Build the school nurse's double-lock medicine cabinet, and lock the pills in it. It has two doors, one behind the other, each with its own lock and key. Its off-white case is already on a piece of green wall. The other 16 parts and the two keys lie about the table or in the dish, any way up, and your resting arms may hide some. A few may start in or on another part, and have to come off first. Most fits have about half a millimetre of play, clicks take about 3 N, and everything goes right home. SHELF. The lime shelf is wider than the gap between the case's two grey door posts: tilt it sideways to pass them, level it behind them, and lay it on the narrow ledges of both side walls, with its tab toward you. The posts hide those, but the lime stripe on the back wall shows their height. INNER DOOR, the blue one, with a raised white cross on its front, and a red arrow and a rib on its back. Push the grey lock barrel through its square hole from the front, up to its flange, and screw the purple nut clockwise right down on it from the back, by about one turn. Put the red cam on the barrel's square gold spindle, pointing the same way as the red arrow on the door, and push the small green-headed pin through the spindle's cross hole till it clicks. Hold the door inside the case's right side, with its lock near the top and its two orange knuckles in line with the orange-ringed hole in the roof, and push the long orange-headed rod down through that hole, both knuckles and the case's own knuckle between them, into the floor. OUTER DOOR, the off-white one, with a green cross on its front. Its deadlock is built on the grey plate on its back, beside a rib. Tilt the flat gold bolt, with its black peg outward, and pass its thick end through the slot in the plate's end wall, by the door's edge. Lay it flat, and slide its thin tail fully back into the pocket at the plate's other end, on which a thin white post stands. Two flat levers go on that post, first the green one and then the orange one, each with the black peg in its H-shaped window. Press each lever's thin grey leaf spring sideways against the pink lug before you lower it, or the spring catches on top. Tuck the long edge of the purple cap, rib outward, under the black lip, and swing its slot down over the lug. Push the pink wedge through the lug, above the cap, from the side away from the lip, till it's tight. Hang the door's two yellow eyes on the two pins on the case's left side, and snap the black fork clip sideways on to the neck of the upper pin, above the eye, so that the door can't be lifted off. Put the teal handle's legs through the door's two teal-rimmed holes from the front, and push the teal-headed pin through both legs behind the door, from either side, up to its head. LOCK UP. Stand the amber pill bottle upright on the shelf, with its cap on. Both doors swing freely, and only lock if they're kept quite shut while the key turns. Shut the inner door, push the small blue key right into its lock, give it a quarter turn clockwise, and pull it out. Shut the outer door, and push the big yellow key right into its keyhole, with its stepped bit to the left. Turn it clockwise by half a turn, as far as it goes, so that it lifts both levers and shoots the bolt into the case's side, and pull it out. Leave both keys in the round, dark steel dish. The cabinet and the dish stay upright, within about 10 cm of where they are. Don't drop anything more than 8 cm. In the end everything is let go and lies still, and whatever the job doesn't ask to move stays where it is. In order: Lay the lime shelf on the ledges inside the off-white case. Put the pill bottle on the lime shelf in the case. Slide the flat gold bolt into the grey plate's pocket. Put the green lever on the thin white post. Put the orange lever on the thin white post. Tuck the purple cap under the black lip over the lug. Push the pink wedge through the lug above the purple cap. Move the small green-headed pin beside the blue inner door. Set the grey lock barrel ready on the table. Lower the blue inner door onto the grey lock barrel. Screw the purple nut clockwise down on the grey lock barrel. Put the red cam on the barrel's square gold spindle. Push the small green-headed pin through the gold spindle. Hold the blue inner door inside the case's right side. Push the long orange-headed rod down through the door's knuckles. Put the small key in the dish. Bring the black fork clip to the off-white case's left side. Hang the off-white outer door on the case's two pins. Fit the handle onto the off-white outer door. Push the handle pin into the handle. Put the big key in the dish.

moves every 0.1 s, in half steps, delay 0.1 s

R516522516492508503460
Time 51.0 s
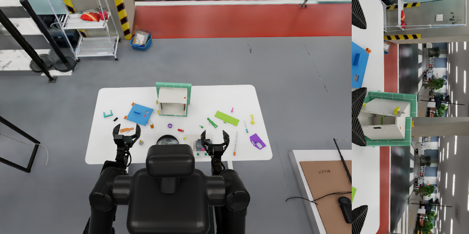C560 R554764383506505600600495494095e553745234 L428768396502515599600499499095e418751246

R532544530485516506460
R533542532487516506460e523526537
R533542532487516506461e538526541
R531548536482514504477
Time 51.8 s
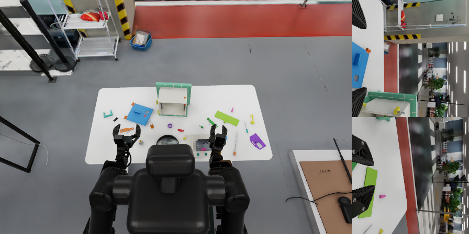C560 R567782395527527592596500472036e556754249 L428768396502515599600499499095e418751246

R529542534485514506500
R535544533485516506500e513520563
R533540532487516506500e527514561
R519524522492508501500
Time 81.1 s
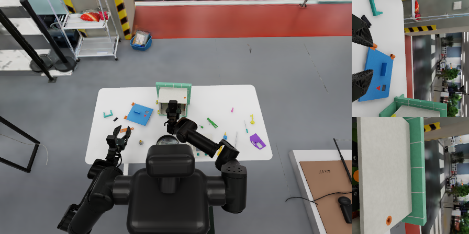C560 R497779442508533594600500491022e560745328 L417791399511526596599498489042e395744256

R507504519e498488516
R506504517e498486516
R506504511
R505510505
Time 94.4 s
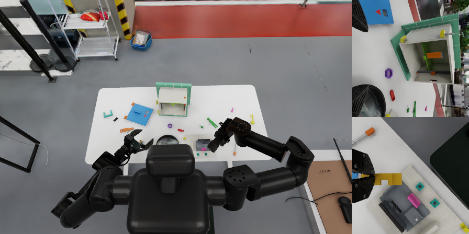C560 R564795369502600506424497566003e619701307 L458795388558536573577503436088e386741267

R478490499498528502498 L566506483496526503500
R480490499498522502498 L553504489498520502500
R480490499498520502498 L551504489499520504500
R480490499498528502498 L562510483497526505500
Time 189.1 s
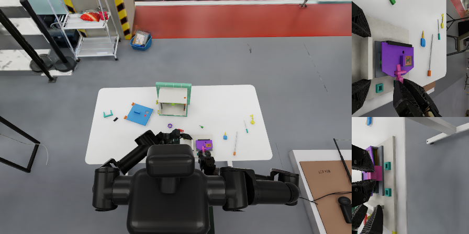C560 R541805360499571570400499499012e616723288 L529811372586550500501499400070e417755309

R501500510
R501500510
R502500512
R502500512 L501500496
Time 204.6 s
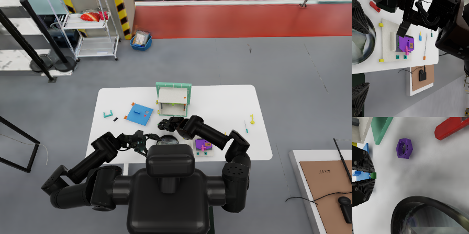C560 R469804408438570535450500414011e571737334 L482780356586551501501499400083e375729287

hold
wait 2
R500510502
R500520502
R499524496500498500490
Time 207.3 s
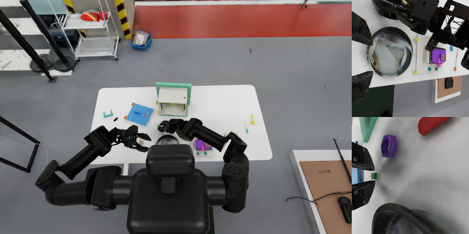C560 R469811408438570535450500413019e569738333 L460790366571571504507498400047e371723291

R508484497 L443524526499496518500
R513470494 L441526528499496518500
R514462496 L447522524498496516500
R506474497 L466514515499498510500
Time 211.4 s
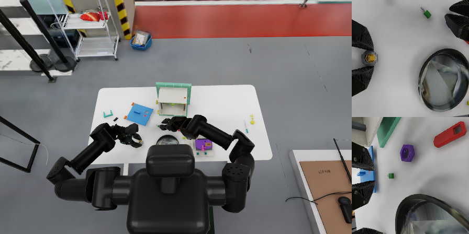C560 R473800406438570535450500413019e576735333 L442812378549587506514499401029e377729298

L498502498500500500472
L498502498498500500472
hold
hold
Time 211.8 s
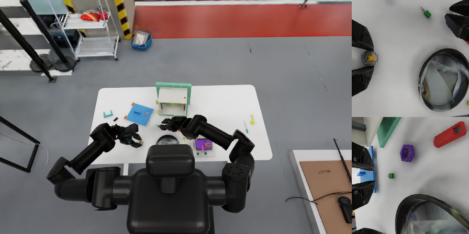C560 R473800406438570535450500413019e576735333 L441812378549587506514499401029e377729298

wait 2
L500472500
L500442500
L482438499504506499490
L462458491504512499490
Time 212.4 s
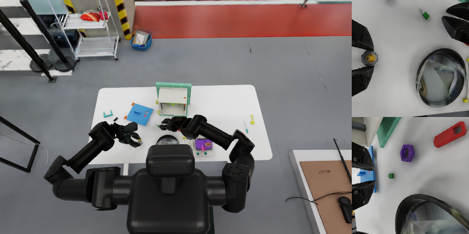C560 R473800406438570535450500413019e576735333 L440807377549587505514498401029e375727298

L470484490500508500490
L475498491500508498490
L474504487500510498490
L464508491500508500490
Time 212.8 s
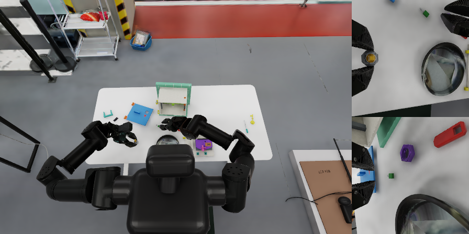C560 R473800406438570535450500413019e576735333 L434804374550587502507498400029e371721296

L475504493502508500490
L479504493
L485502494500504500490
L488500498
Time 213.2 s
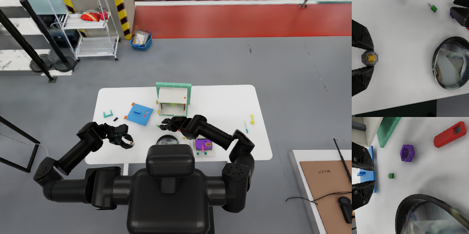C560 R473800406438570535450500413019e576735333 L429806372550587500503498400029e370719295

L488500498500504500490
L489500495500506500490
L489500495
L492498499
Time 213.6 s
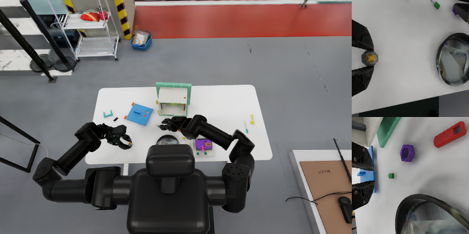C560 R473800406438570535450500413019e576735333 L426806371549587498500498400029e370718295

hold
L502496502
L502496502
L502496502
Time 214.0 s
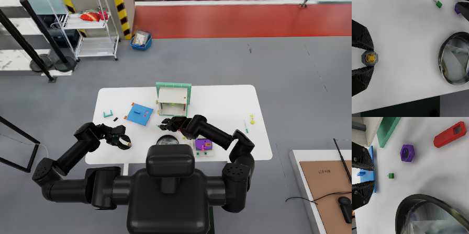C560 R473800406438570535450500413019e576735333 L425807371549587498500498400029e369718295

L502496502
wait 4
L502508500502504500490
L502518500
L500522500500504500490
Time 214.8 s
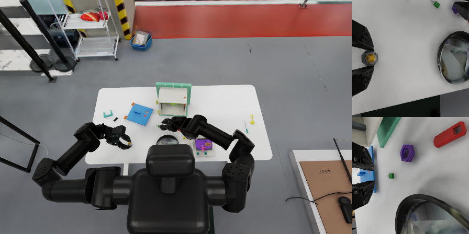C560 R473800406438570535450500413019e576735333 L425807371550587498498499400029e370718295

L500518500
L500516502500502502490
L500516500
L502516500
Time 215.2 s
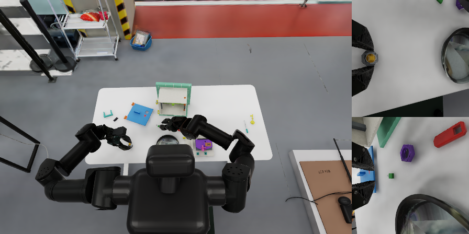C560 R473800406438570535450500413019e576735333 L425810371549587497496499400029e371721295

L500512500
L500506500
hold
hold
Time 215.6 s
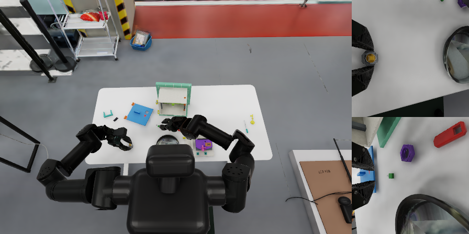C560 R473800406438570535450500413019e576735333 L425812371549587497496499400029e371722296

hold
L500500502
L502498500
L502498500500500500514
L502498498500500500509
L500500498500500500507
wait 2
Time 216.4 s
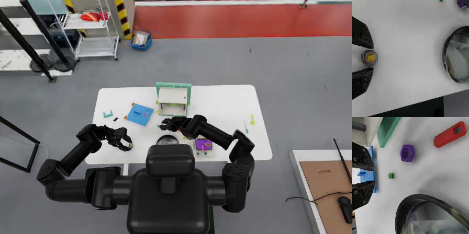C560 R473800406438570535450500413019e576735333 L426812371549587497495500400036e371721295

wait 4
L494476501
L488452502
L484438504
L486440500
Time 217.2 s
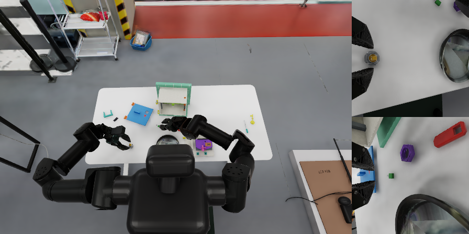C560 R473800406438570535450500413019e576735333 L424806372549587498496499400036e369718295

L492466499
L498490498
L503502495
hold
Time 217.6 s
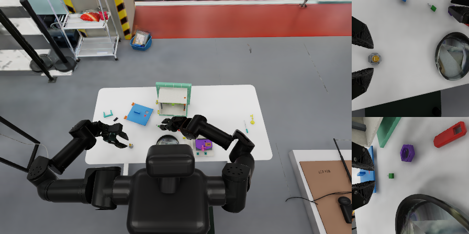C560 R473800406438570535450500413019e576735333 L422800372549587498496500400036e367713295

hold
L503500522496486503526
L505498548495470505526
L513492561499464504519
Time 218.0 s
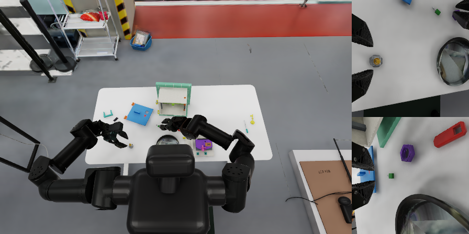C560 R473800406438570535450500413019e576735333 L422800375547588499504497400048e368715296

L511492561499464506507
L511494561497464506500
L513494563497464505500
L513492561497464505500
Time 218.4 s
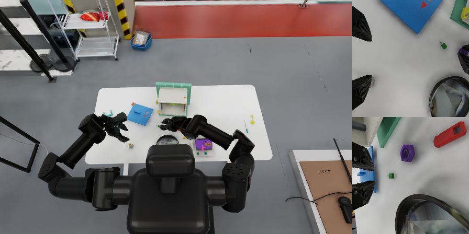C560 R473800406438570535450500413019e576735333 L423800387542590509531495405061e373722302

L509494561499464506500
L509494563499464506500
L509494561497464506500
L509494563497464506500
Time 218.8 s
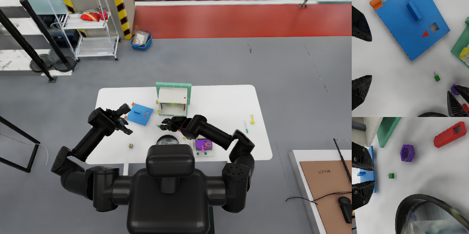C560 R473800406438570535450500413019e576735333 L424799399534593517556495417061e382729312

L509494563497464506500
L507496562495464507500
L507494562497464506500
L506494556497466505500
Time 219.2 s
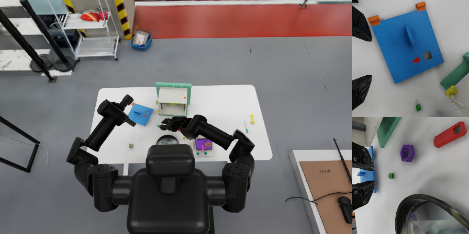C560 R473800406438570535450500413019e576735333 L425798411523595522577496436061e394732324

L506496546496472503500
L502496540499476504500
L501496522498486502500
L502498514498486502500e574532512
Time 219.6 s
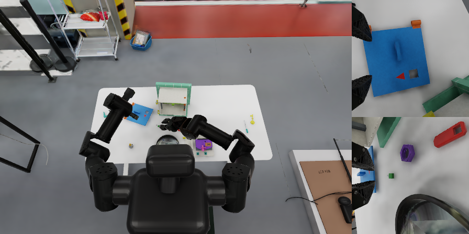C560 R473800406438570535450500413019e576735333 L426797420517596524587498450061e406733333

L508504513496486503500e569522515
L512508511496488501500
L500500516498488500500
L502498516498490500500
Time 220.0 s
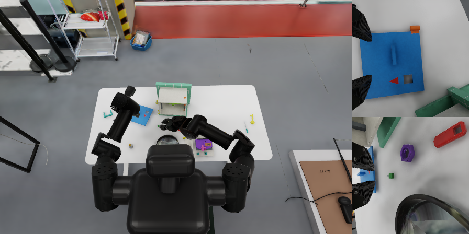C560 R473800406438570535450500413019e576735333 L426798423512596524591499458061e417737336

L502498516498490500500
L502498514500490500500
L499498510500494500500
L501500504
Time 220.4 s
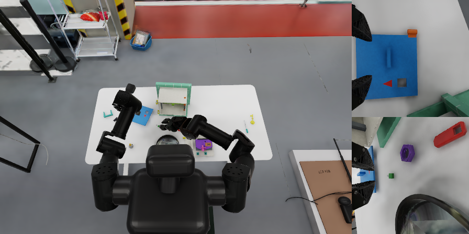C560 R473800406438570535450500413019e576735333 L427797425511596524593499464061e422735339

hold
hold
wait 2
L504518514
L507532523
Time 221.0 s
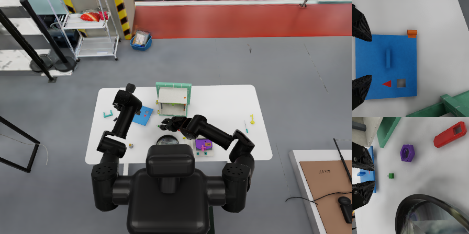C560 R473800406438570535450500413019e576735333 L427798426510596524593499465061e424735340

L512536516498498498500
L506528513
L506520511
L503516510
